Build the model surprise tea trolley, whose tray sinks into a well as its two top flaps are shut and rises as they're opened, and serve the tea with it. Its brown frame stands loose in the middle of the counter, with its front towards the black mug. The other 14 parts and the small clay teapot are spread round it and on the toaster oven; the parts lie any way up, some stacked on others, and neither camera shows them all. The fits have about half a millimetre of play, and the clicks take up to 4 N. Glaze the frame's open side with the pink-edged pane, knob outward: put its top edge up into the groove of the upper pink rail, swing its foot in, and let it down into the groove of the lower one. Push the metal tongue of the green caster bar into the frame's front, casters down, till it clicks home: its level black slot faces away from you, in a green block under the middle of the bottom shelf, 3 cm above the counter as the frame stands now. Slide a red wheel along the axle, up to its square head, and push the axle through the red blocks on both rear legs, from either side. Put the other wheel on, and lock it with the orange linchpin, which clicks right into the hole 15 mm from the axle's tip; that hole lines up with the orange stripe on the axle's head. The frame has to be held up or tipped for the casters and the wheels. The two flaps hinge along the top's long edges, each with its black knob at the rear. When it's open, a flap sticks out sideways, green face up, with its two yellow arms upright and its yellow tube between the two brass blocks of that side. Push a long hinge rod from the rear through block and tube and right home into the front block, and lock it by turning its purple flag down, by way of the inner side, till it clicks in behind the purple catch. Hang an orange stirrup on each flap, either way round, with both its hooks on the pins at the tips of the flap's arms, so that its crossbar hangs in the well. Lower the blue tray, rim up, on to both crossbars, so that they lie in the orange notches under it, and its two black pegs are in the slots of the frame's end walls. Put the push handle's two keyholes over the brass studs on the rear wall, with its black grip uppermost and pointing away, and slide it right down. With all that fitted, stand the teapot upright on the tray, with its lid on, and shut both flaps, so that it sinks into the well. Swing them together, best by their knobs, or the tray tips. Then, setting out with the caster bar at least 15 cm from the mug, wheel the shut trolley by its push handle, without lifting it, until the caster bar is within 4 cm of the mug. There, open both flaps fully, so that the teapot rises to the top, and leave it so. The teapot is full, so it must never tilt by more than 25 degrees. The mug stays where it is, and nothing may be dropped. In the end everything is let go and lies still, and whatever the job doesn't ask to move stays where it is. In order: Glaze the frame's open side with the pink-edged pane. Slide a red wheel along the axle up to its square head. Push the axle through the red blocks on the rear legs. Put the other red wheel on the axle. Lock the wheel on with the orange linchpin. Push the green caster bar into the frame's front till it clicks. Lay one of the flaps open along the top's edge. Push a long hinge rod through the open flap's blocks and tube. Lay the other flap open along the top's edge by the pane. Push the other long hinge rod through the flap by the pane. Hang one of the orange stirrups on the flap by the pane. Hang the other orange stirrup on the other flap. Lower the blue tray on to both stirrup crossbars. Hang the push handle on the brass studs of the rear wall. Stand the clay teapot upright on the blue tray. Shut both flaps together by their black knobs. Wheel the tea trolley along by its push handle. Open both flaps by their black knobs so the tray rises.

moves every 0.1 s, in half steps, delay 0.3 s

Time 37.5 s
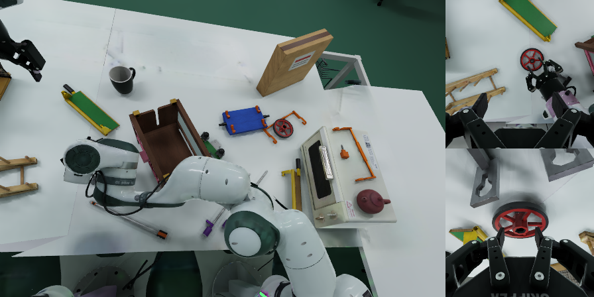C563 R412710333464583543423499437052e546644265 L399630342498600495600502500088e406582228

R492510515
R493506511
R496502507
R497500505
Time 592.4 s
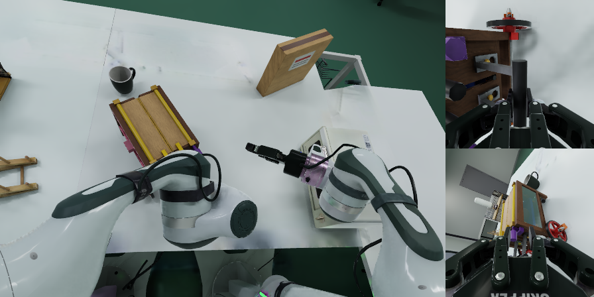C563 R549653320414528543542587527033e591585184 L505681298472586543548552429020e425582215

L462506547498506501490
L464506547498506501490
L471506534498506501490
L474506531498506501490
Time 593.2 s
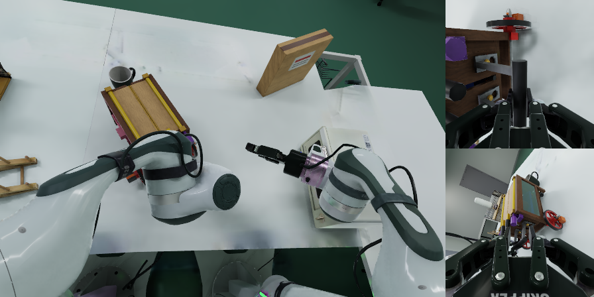C563 R549653320414528543542587527033e591585184 L497681310472586543549551430020e424582217

L482506523498506501490
L482506523498506501490
L482506524498506501490
L481506526498506501490
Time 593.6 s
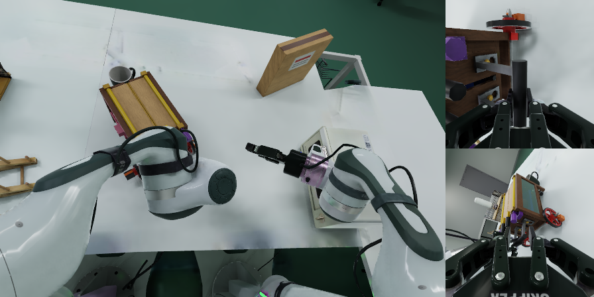C563 R549653320414528543542587527033e591585184 L496681313472586543549551430020e423582218

L485506521498506501490
L488506518498506501490
L491506512498506501490
L494506509498506501490
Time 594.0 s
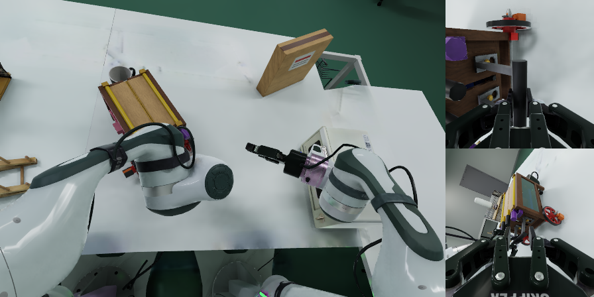C563 R549653320414528543542587527033e591585184 L494681315472586543549551429020e423582218

L494506509498506501490
L494506509498506501490
L494506509498506501490
L495506505498506501490
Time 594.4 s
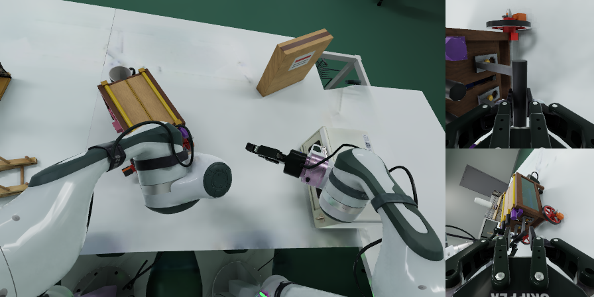C563 R549653320414528543542587527033e591585184 L494681315472586543549551429020e423582218

L500506502
L502506499
L503506497
L503506497
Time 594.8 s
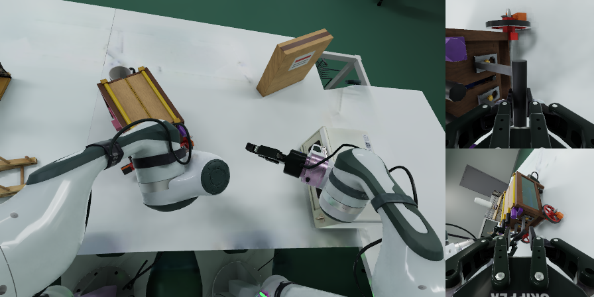C563 R549653320414528543542587527033e591585184 L492681317472586543548551429020e423582218

L503506497
L503506497
L503506497
L503506497
L503506497
L503506497500502500516
L503506497500502500516
L503506497500502500516
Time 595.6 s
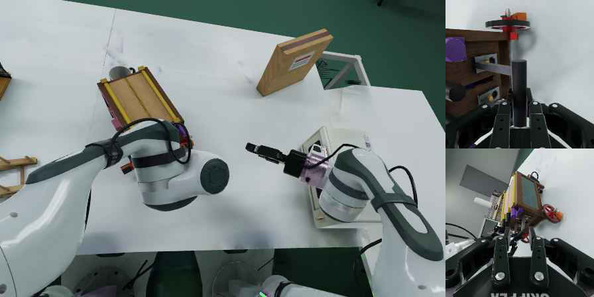C563 R549653320414528543542587527033e591585184 L492681317472586543547551428020e423582218

L501502496500500502508
L499492498
L498486500
L498484500
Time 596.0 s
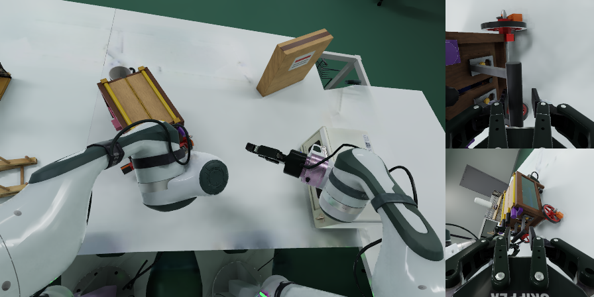C563 R549653320414528543542587527033e591585184 L493683316473586543546550427036e423582219

L498484500
L499486498
L497488497
L497492495
L506470483
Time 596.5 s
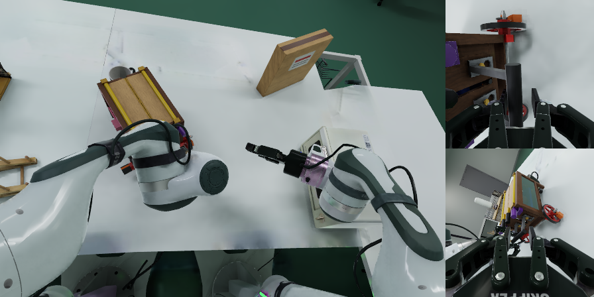C563 R549653320414528543542587527033e591585184 L493682317474586543546551427036e423582219

L515448471
L524428458
L519426461497490487500
L514430468495480478500
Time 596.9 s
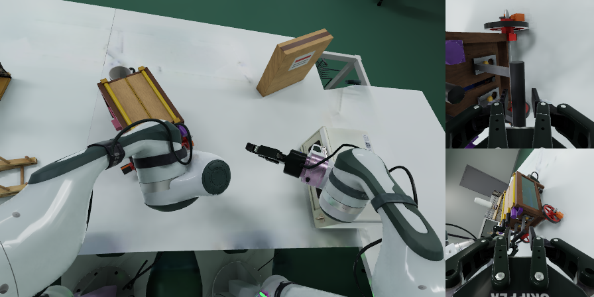C563 R549653320414528543542587527033e591585184 L493680316472586544546552428036e423581218

L502442482492470471500
L496450493491464467500
L494456501490458465500
L493458504490456465500
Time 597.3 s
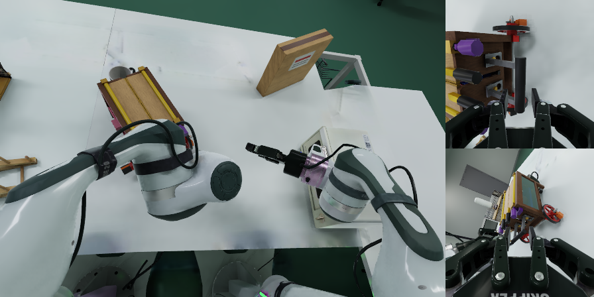C563 R549653320414528543542587527033e591585184 L497668312474586543552550431036e421580213

L493458504488454464500
L493458504488454464500
L492456506488452464500
L489456510487452466500
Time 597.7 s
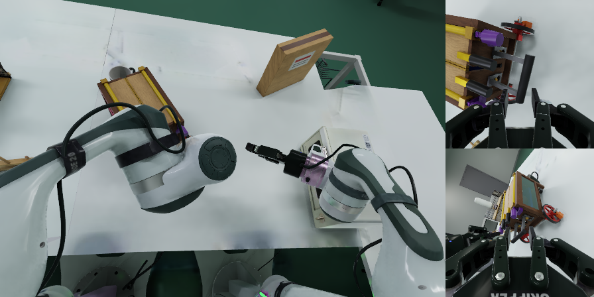C563 R549653320414528543542587527033e591585184 L495659311481592536573537442036e419580209

R471504501 L489462512487456470500
R439510504 L489466512486460472500
R421516506500498498500 L491474512488464474500
R408522507 L489476514487464476500
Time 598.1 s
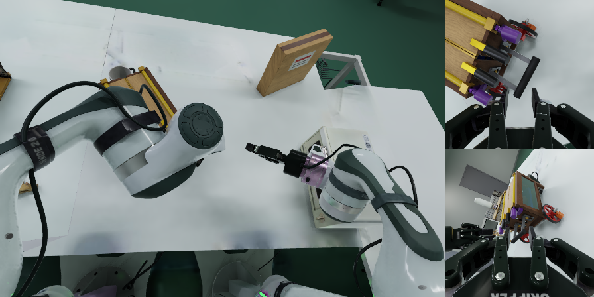C563 R548652320414528543542587527033e591585184 L494652312488595528588523458036e418579208

R405524510499496498500 L489476514487464476500
R408522517 L488478516487466478500
R406520523 L486478517487466478500
R403520526500496498500 L483480519487464478500
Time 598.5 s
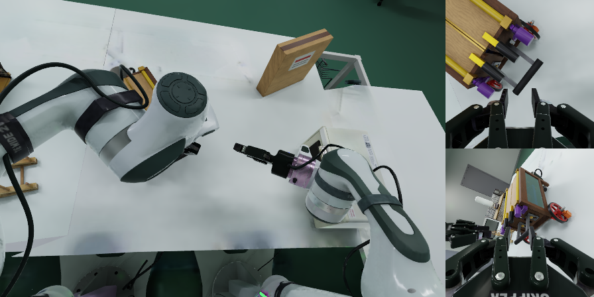C563 R536654319414528542541587527033e591585185 L491648314494597522595512472036e417579208

R403520526 L485482521487464478500
R401522526 L482486523484464480500
R399522527498496500500 L482488524484464480500
R401520526 L483492527484466480500
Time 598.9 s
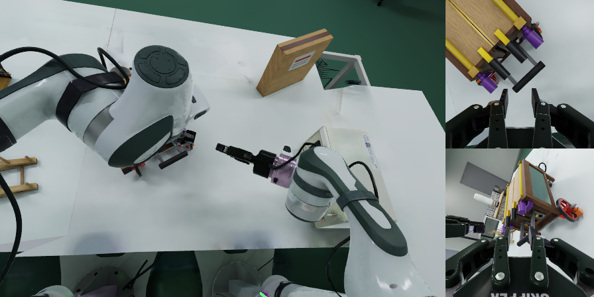C563 R523656319413528541542586528033e590584188 L488644316499599517599503487036e416579209

R399522534 L482498531484464480500
R400524542 L484502533482464479500
R403526545 L484504533482464481500
R429520539 L481508537480460481500
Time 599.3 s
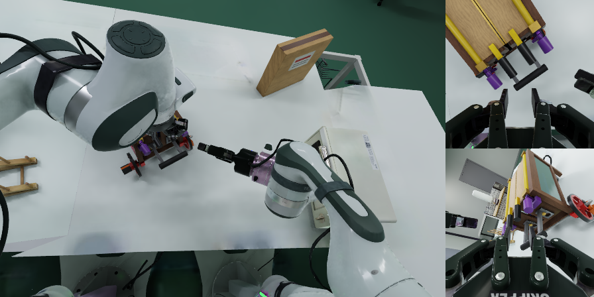C563 R510659320413529540542586528033e589582195 L484642318504599512600496502036e415579210

R455514533 L478512540478456480500
R477506527 L478518542476454478500
R485502521 L475524543474452479500
R488498518 L481534539472450479500
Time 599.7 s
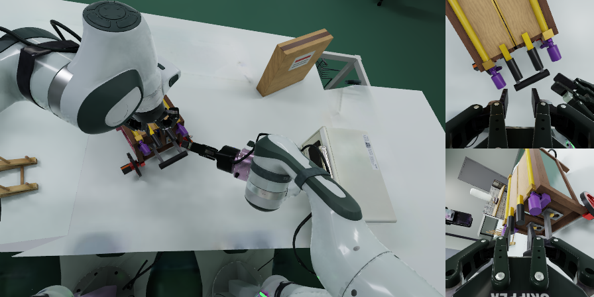C563 R500662323413529539542586528033e589581204 L480642321509599505598490520036e415580213

R490498514 L485540536472450481500
R494500509 L497544528477460484500
R497502505 L505542522484472488500
L510536517490480491500
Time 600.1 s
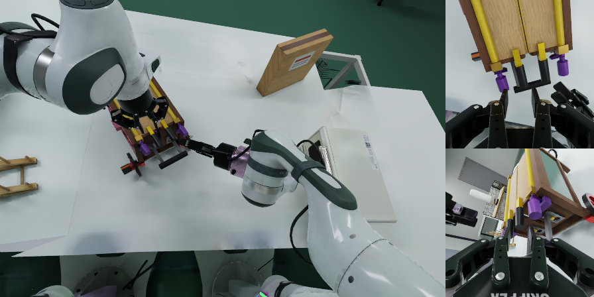C563 R498662325413529540541587528033e589581207 L476646324516599497591487539036e415580217

L511530513494486492500
L511528513496488493500
L511528513498488491500
L511530513498488491500
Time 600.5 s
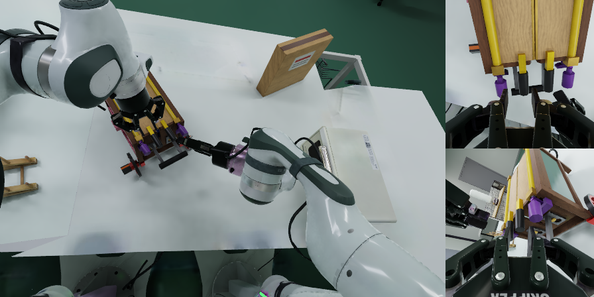C563 R497662326413529539541587528033e589581209 L475651326519598491585488551036e415581221

L511530515500488492500
L511528515500488492500
L510522517500490492500
L508518516501490494500
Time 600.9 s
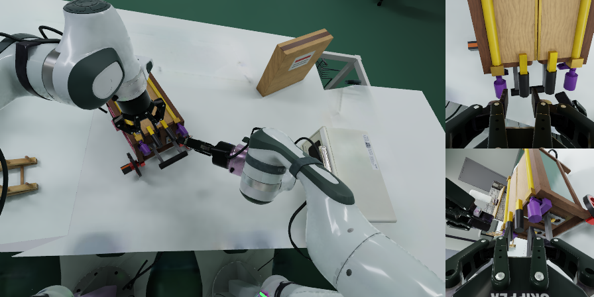C563 R498662326413529540541587528033e589581209 L476654325520597490584488552036e415581222

L508514518501490494500
L508512518501490494500
L508512518501492494500
L508512518501492494500
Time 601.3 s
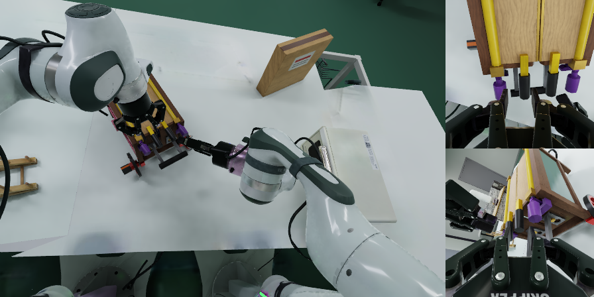C563 R498662326413529540541587528033e589581209 L476655325520597489584489554036e415581222

L507512514501494494500
L504508511501496496500
L499504506
hold
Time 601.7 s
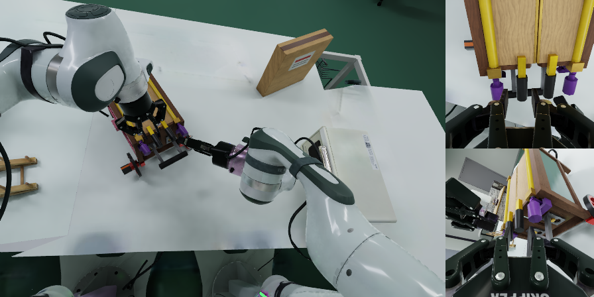C563 R498662326413529540541587528033e589581209 L477656326522597490582487555036e415581223

L496498499
hold
hold
hold
